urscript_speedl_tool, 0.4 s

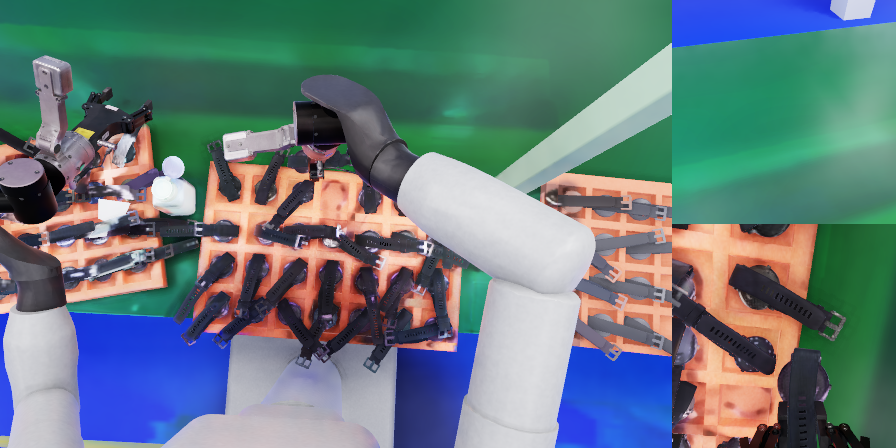R -46 904 240, -12 99 6, -7 -7 99, 21. L -372 861 334, 27 59 76, 95 -3 -32, 71. Camera 1010, 0 99 13, 100 0 0

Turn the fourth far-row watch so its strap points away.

speedl(in_tool([-0.001, -0.004, 0.002, 0.19, -0.07, -2.58]), a=5) # right
rq_move(255) # right
speedl(in_tool([0.000, 0.000, 0.000, 0.00, 0.00, 0.00]), a=5) # left
rq_move(0) # left
